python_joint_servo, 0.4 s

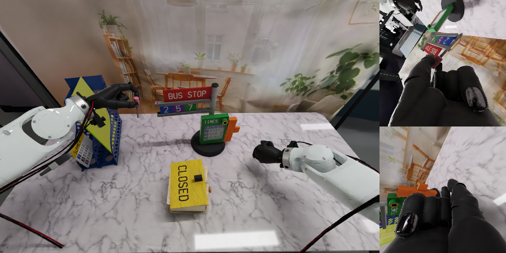R joints -65 -30 43 -79 -140 -6 -34, 526 -336 97, 60 -25 -76, -28 -95 10, 13, tips 22 -127 193, 22 -150 191, -3 -121 122, 12 -123 89, 27 -118 103. L joints 50 -28 -43 -93 -15 -14 -6, 545 166 350, 5 -97 -24, 100 6 -2, 13, tips -6 128 212, -16 148 196, -22 118 121, -8 119 114, 8 117 107. Camera 90 -12 704, 68 0 -73, 0 -100 0
right.servo_j([-1.139, -0.528, 0.745, -1.387, -2.438, -0.096, -0.592])
right.gripper.move(0.013)
right.move_thumb(0.022, -0.127, 0.193)
right.move_index(0.022, -0.150, 0.191)
right.move_middle(-0.003, -0.121, 0.122)
right.move_ring(0.012, -0.123, 0.089)
right.move_little(0.027, -0.118, 0.103)
left.servo_j([0.870, -0.492, -0.755, -1.632, -0.264, -0.236, -0.112])
left.gripper.move(0.013)
left.move_thumb(-0.006, 0.128, 0.212)
left.move_index(-0.016, 0.148, 0.196)
left.move_middle(-0.022, 0.118, 0.121)
left.move_ring(-0.008, 0.119, 0.114)
left.move_little(0.008, 0.117, 0.107)

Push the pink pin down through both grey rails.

right.servo_j([-1.258, -0.358, 0.784, -1.550, -2.343, -0.064, -0.545])
right.gripper.move(0.030)
right.move_thumb(0.018, -0.121, 0.196)
right.move_index(0.020, -0.155, 0.195)
left.servo_j([0.828, -0.611, -0.775, -1.576, -0.327, -0.209, -0.085])
left.gripper.move(0.000)
left.move_thumb(-0.007, 0.127, 0.213)
